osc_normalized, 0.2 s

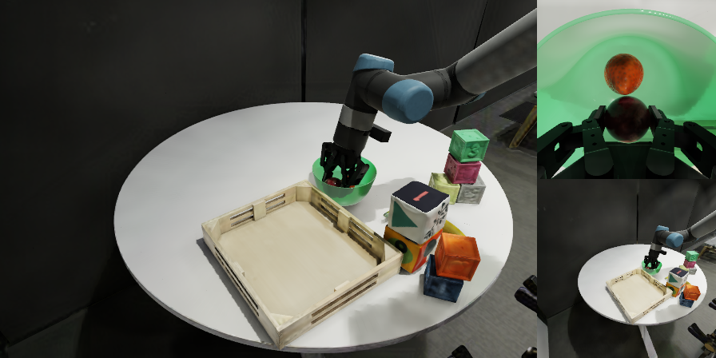R 694 13 46, 2 30 -95, -100 5 0, 47. Camera 208 521 555, 69 -45 -57, -57 -82 -5

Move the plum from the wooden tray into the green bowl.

[-0.002, -0.002, 0.003, 0.000, 0.000, 0.000, -0.36]
